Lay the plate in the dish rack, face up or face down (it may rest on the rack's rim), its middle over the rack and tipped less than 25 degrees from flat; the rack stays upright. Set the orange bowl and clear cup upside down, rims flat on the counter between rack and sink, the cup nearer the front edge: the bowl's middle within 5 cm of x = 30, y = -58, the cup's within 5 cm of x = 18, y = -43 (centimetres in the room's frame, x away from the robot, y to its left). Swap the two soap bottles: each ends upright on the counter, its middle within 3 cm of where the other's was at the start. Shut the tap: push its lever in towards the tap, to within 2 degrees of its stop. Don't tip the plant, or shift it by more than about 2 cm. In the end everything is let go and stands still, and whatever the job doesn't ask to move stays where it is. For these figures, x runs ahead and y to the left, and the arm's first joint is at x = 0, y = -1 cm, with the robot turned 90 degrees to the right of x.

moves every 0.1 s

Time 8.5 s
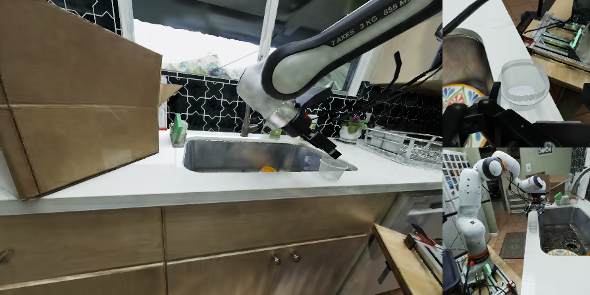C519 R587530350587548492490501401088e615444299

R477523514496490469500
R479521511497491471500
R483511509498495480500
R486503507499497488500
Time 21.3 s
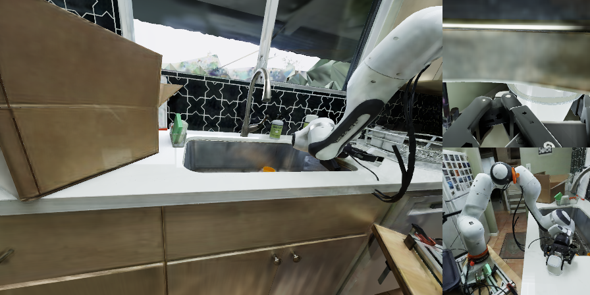C519 R676542390598508480520500598056e615455318

hold
hold
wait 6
R501499500500500499533
R500499500500500500533
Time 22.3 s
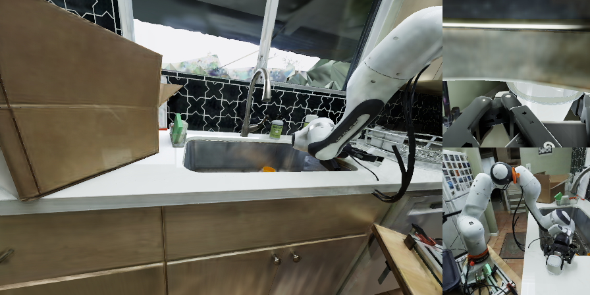C519 R675541390598507479521500598060e615455318

R500500500500500500533
R500500500500500500525
R500500500500500500516
R500500500500500500507
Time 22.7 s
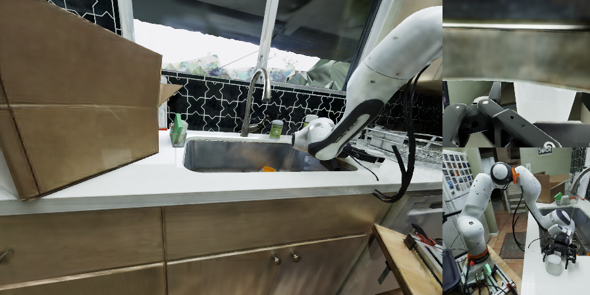C519 R675541390598507479521500598089e615455318

hold
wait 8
R494486502
R488473503
R482457505
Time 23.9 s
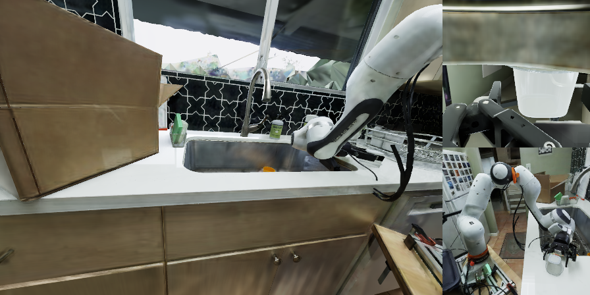C519 R674538390598505479521499598088e615454317

R478445505
R478438505498499503500
R480434506498499503500
R489450505497498503500
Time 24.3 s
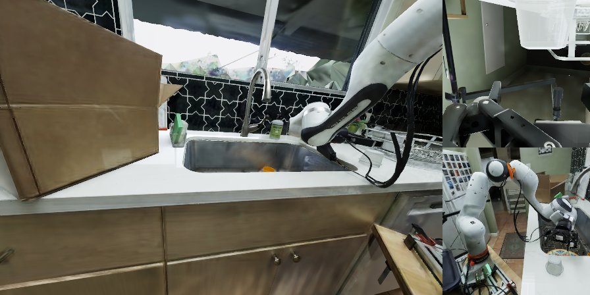C519 R666523391597506478523497597088e616450313

R497468504497498502500
R503484503497497501500
R506491503497497500500
R505493504497497499500
